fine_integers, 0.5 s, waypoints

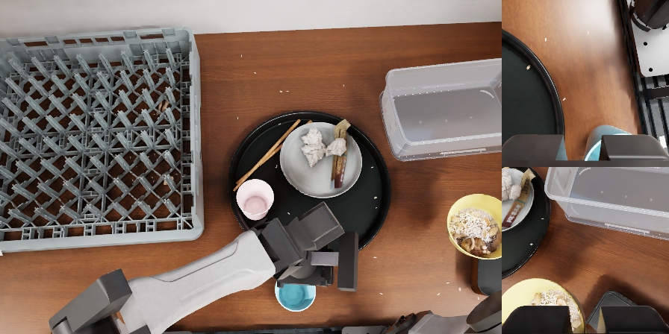R 216 -444 162, 46 25 -85, 31 -95 -11, 2. L 136 -58 78, -12 -41 -90, -99 16 6, 5. Camera 37 17 902, 36 1 -93, -3 -100 -2
21577,-44447,16232,-28248,-4011,-7624,204,13579,-5774,7791,18019,-20820,3351,459

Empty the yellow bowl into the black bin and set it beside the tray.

19495,-51245,12586,-29136,-3548,-6862,0,13516,-5485,6403,18109,-20971,2757,1931
